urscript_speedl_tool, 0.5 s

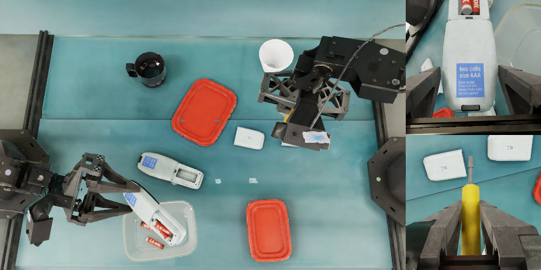R 174 670 245, -1 100 -5, -97 0 25, 16. L -141 704 81, 94 30 -19, -35 74 -57, 53. Camera 835, 0 96 29, 100 0 0

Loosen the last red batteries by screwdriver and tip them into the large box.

speedl(in_tool([0.000, 0.000, 0.000, 0.00, 0.00, 0.00]), a=5) # right
rq_move(255) # right
speedl(in_tool([0.000, -0.001, 0.000, 0.00, 0.00, 1.87]), a=5) # left
rq_move(206) # left
